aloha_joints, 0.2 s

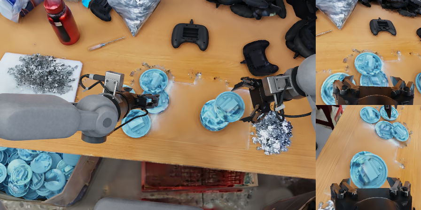R joints 3 28 -27 91 13 -5 -87, 472 -221 97, -1 46 -89, 94 31 15, 84. L joints 114 59 -69 -120 -156 -6 -29, 491 43 77, 52 -29 -80, -20 -95 22, 87. Camera 113 -35 1142, 31 3 -95, 11 -99 0
[1.993, 1.030, -1.196, -2.102, -2.721, -0.097, -0.509, 0.99, 0.053, 0.497, -0.476, 1.580, 0.223, -0.091, -1.519, 0.95]

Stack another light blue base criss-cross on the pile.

[2.024, 1.038, -1.238, -2.098, -2.704, -0.102, -0.581, 1.00, 0.142, 0.503, -0.586, 1.540, 0.248, -0.096, -1.526, 0.88]
